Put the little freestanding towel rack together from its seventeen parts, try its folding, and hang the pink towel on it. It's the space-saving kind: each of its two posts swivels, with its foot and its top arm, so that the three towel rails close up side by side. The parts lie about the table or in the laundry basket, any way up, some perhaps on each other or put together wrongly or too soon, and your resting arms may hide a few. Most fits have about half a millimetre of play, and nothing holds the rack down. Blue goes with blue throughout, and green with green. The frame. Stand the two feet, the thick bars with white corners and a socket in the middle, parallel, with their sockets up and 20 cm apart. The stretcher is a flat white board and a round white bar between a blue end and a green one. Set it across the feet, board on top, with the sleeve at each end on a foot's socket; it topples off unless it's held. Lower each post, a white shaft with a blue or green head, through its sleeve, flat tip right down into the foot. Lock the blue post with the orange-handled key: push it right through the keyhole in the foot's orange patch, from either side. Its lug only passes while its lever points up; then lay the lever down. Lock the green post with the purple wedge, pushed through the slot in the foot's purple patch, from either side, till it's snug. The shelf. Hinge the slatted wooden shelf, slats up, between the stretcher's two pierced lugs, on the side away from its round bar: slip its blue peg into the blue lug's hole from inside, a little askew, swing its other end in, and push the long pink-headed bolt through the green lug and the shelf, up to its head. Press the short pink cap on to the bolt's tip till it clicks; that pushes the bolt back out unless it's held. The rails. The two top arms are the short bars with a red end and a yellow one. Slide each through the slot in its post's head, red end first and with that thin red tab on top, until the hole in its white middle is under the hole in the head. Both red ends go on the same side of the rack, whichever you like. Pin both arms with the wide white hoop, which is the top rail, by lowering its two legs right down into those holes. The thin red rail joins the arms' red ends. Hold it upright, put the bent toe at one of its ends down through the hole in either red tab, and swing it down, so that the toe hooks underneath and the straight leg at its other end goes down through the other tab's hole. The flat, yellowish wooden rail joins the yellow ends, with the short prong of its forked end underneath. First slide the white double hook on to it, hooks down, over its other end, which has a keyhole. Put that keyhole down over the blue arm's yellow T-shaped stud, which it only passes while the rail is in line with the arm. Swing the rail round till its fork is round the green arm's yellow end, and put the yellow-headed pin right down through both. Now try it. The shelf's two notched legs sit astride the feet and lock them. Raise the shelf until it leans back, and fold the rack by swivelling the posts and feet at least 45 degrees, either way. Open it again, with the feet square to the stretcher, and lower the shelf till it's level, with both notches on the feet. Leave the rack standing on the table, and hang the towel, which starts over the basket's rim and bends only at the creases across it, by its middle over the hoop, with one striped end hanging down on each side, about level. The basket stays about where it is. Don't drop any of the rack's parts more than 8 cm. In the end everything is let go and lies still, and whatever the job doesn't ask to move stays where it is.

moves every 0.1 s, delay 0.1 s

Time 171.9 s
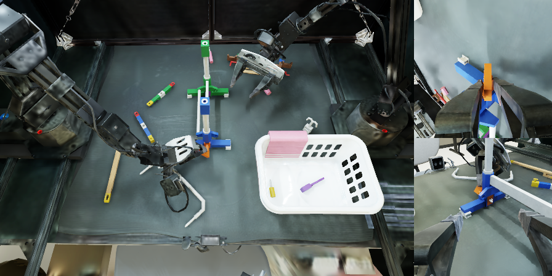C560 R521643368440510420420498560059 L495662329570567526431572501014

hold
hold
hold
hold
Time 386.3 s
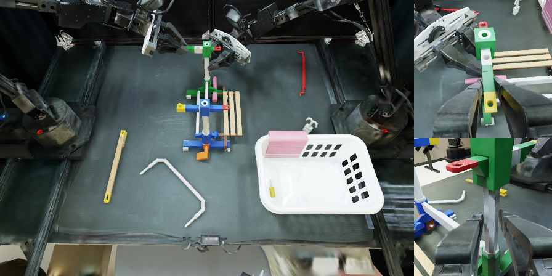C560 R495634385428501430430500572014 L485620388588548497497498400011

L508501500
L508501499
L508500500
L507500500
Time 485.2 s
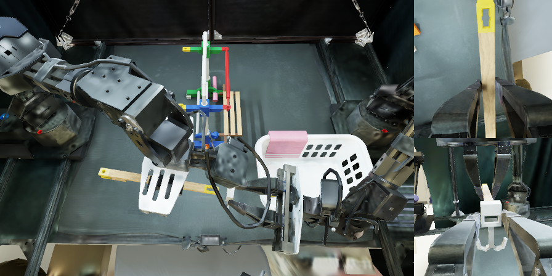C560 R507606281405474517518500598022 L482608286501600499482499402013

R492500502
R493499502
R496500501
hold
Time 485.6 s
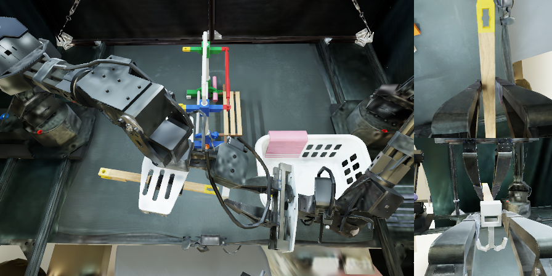C560 R505606281405475516517499599022 L482608286501600499482499402013

hold
hold
R498499501
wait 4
R498500501
R496501501
R495500502
R494500501
R494500500
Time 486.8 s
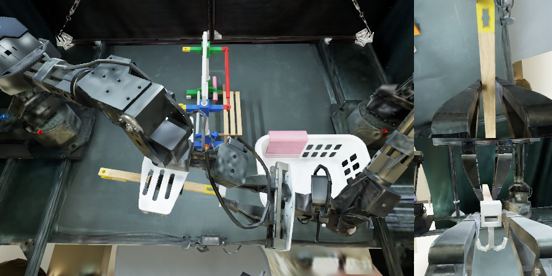C560 R503606282405475516517500599022 L482608286501600499482499402013

R494501500
R494502501
R494501501
R492502502
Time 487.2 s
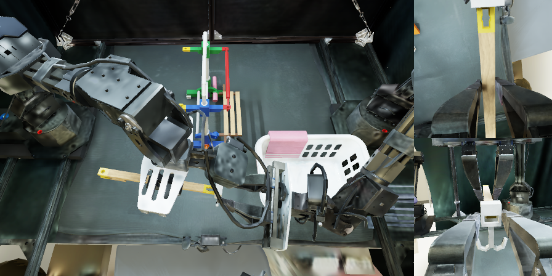C560 R502605282404475516516501599022 L482608285500600499482499402013

R492501502
R495502501
R497502500
R498502500
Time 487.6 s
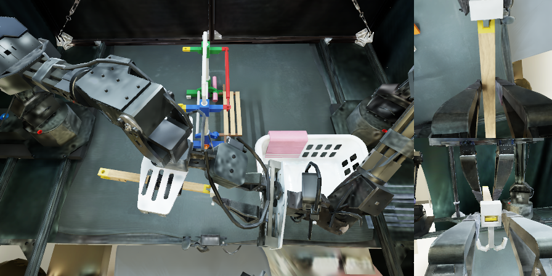C560 R500605282405475516517501599022 L482608286500600499482499402013

R498503500
R499502500
R499503500
R499502500
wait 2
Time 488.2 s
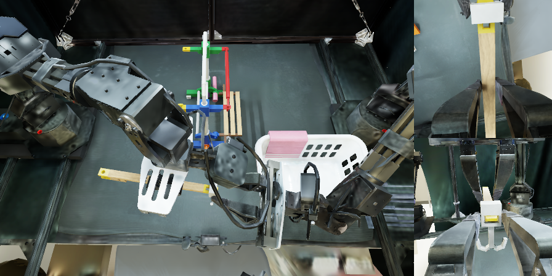C560 R500605282405475516517500599022 L482608286500600499482499402013

hold
R500502501
hold
R494501501
R488500502
R484500503
R485500503
R488500503
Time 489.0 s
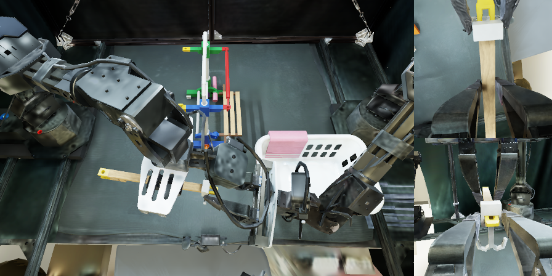C560 R496605283405475516517500599022 L482608286500600499482499402013

R490499502
R491499501
R491499501
R492499502
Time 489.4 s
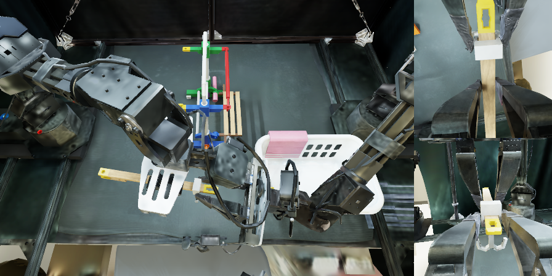C560 R492605284405475516517500599022 L482608286500600499482499402013

R494499501
R495499501
R495499500
R496499501
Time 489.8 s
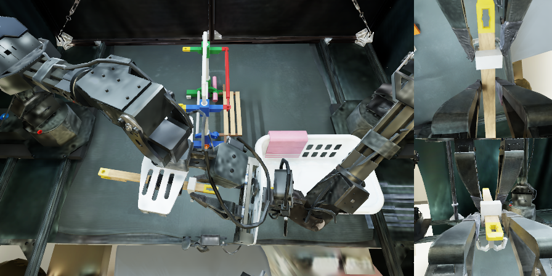C560 R490605284405475516517500599022 L482608286500600499482499402013

hold
hold
hold
R500499499500500500514
R500499499500500500509
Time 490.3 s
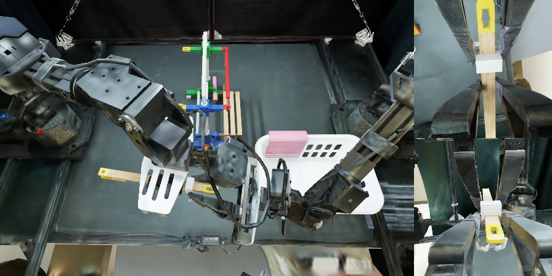C560 R489605284405475516517500599022 L482608286500600499482499402013

R500499499500500500506
hold
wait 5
R510492498
R520485495
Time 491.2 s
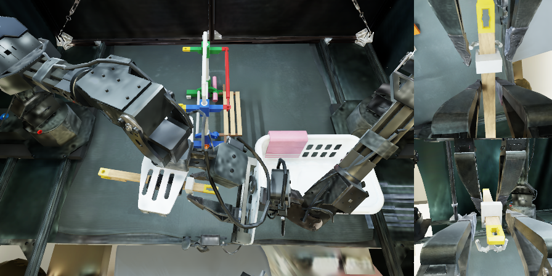C560 R489605284405475517517500598030 L482608286500600499482499402013

R531476494
R538473492
R532478494
R526490511499504498500
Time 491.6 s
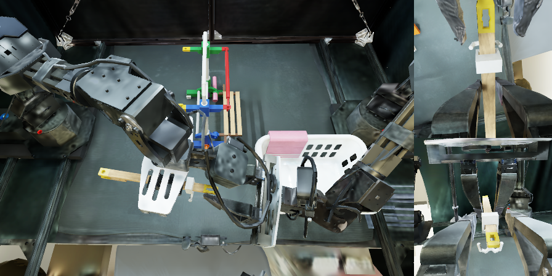C560 R498598282405475517518500598030 L482608286500600499482499402013

R522499528499511497500
R516501526499510497500
R511507527499510497530
R508513531500511497530
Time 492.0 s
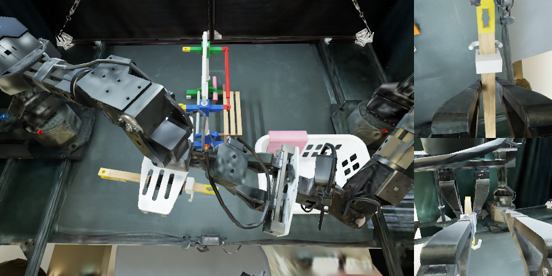C560 R504597289406478527528501596036 L482608286500600499482499402013

R507516535500513497518
R506519540501515497500
R505521542501516497500
R505524537502515496500
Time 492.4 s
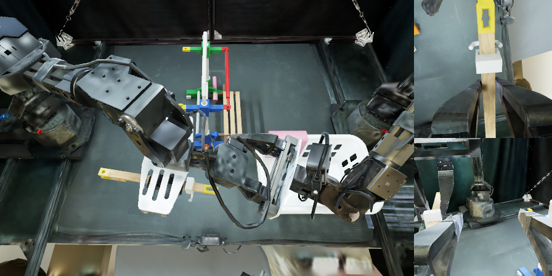C560 R506601301411481542542501591059 L482608286500600499482499402013

R505527535502515497500
R506530534503516498500
R505530531503515499500
R504519520502509499500 L500498515500498500490
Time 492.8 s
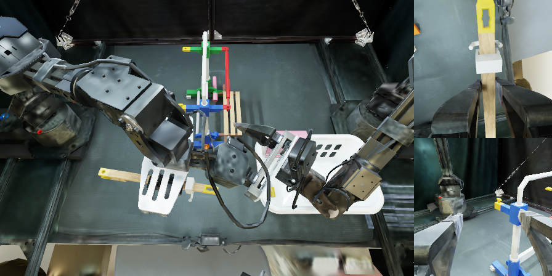C560 R507609312420482557558498581059 L482608286500600499482499402013

R502509509501504500500 L500495529500497500490
R501504504 L500490538500496499490
R501503502 L498487542499496498490
R501503501 L495489543499496498490
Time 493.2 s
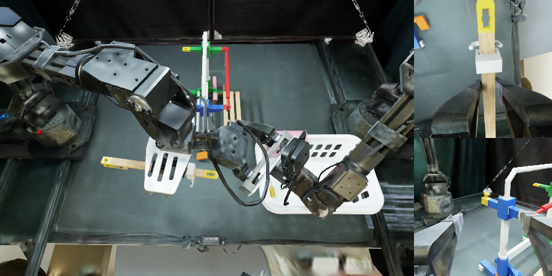C560 R507612316423482562563497578059 L482608294499600500486500401013

R501503500 L494490540499496499490
R501502501 L491492540500496499490
R501502501 L488494540500496499490
L488495538499497499490
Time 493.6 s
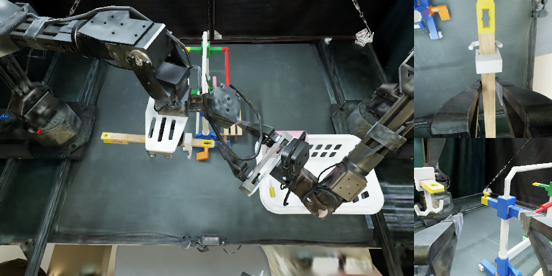C560 R507612316423482562563498578059 L480606308499600500491500400013

L486497538499496499490
L484500536500496499490
L484500532500497499490
L488501523
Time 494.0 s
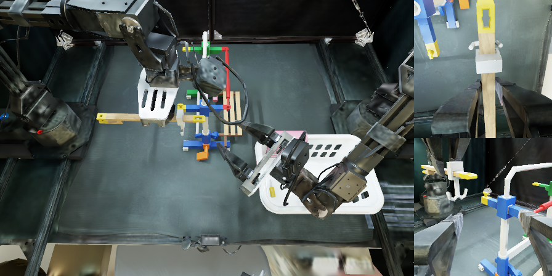C560 R508612316423482562563498578059 L475606321500600499496499400013

L490504518500498500490
L491506515
L491507513
L493507511
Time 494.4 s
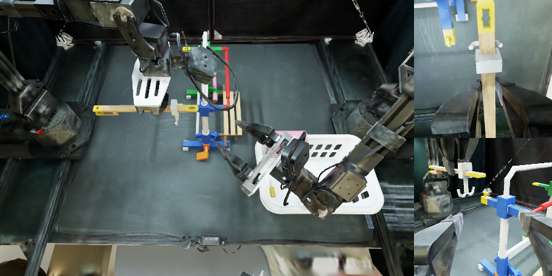C560 R508613316423482562563497578059 L472607327500600499498499400013

L494505509500499500490
L495504508
L494504508
L495505508
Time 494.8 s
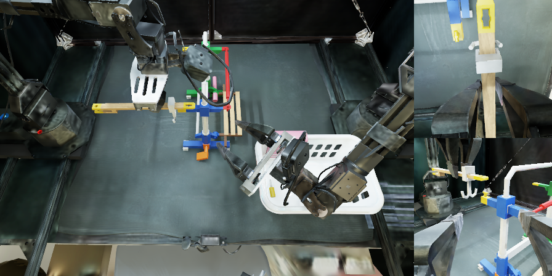C560 R508613316423482562563497578059 L470609329500600499499499400013

L495504508500499499490
L496503506
L498501504
L499501502
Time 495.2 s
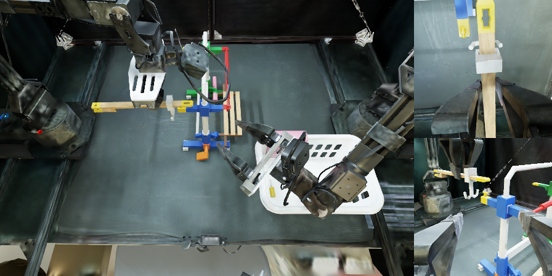C560 R508613316423482562563497578059 L469610331501600499500499400013

L499501502
L498501501
L499500502
hold
hold
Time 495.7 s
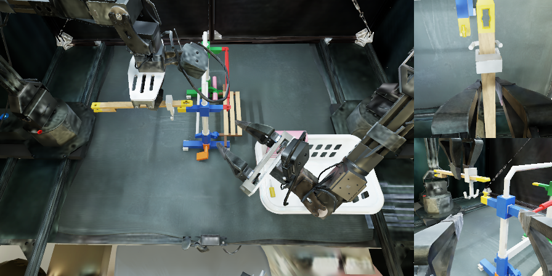C560 R508613316423482562563497578059 L469610331501600499500499400013

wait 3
L498503502
L496505504
L495506506499501501490
L495507506
L496506506
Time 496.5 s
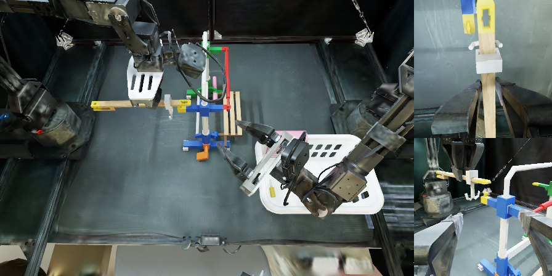C560 R508613316423482562563497578059 L468611333501600499499499400013

L495507505
L497504503
L497504502
L497504503
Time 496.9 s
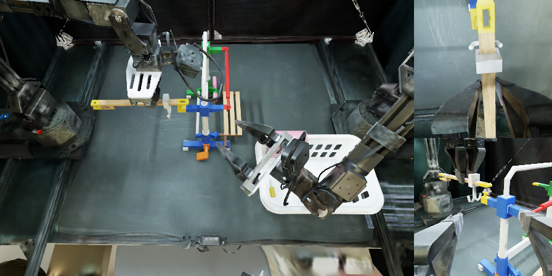C560 R508613316423482562563497578059 L466613335500600499499499400013

L497504502
L497504503
L496505503
L497505503
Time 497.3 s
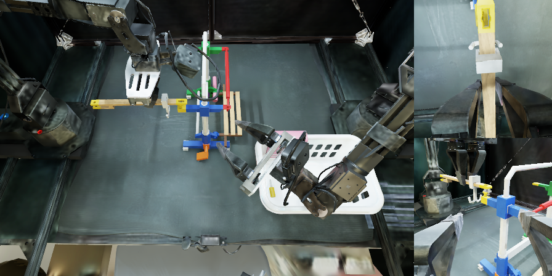C560 R508613316423482562563497578059 L465615337500600499499499400013

L498503501
hold
hold
hold
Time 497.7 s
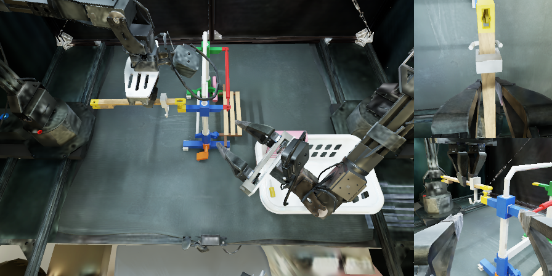C560 R508613316423482562563497578059 L465616337500600499499499400013

hold
L500503498
L500505499
L500505500
L500506500
L501505500
L500505499
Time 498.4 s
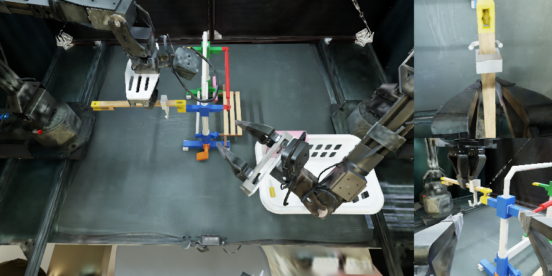C560 R508613316423482562563497578059 L465617337501600498499498400013

L500506500
L500507500
L500505500
L500504499
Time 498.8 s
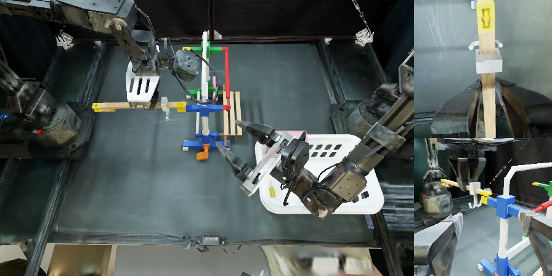C560 R508613316423482562563497578059 L464618337501600498499498400013

L500503500
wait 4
L500503500
L501503500
L500503499
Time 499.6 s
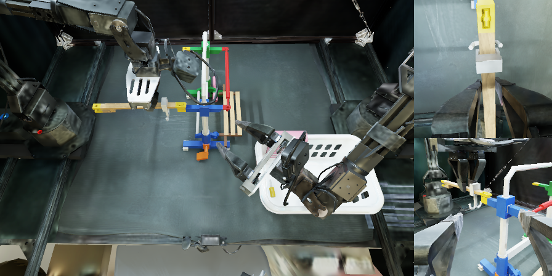C560 R508613316423482562563497578059 L464619337501600498499498400013

L500503500
hold
hold
hold
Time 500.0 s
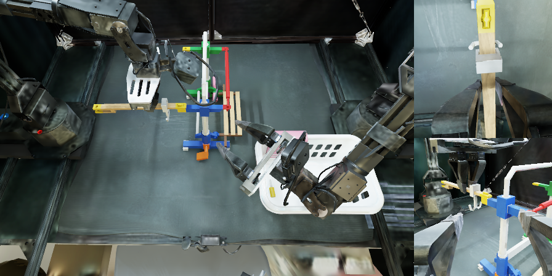C560 R508613316423482562563497578059 L464620337501600498499498400013

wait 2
L500499504501507501490
L500498508501514502490
L501498511501517502490
L504496512500518500490
L505496513500518499490
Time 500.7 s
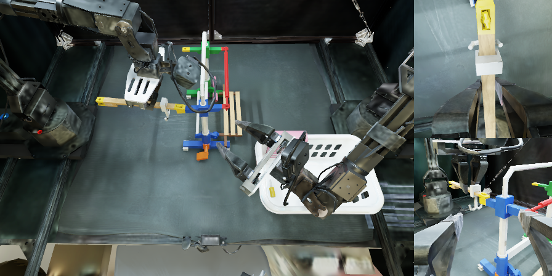C560 R508613316423482562563497578059 L464620340498600499482498402013

L505496512500517499490
L506496512501517499490
L507496512501518499490
L508496512501518499490
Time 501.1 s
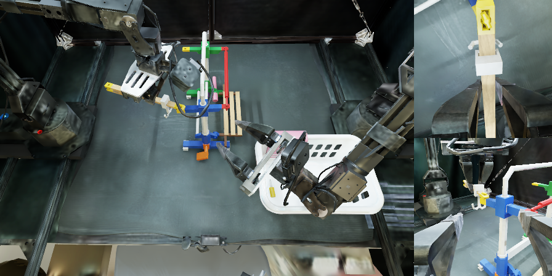C560 R508613316423482562563497578059 L465620344497600499459498409012

L508496511500517499490
L508496510500517499490
L509496511500517499490
L510495510501518499490
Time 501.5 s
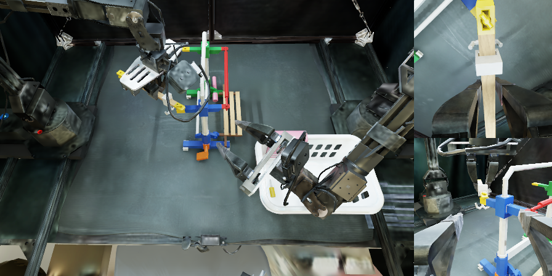C560 R508613316423482562563497578059 L467620347497600500439498421012

L510495509501518499490
L511496508500518499490
L512495508500518498490
L512496508500517499490
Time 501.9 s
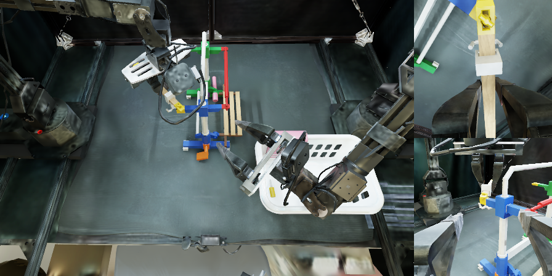C560 R508613316423482562563497578059 L470620350497600501421498438012

L512495507500517499490
L512495507500517499490
L513496507500518498490
L509495504500511498490
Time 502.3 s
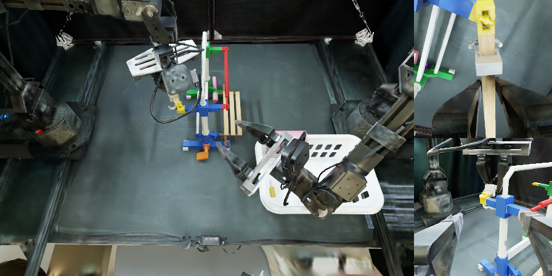C560 R508613316423482562563497578059 L474620353497600501409498458012

L509495503500510498490
L509496502500511499490
L509495502500511499490
L509495503500511499490
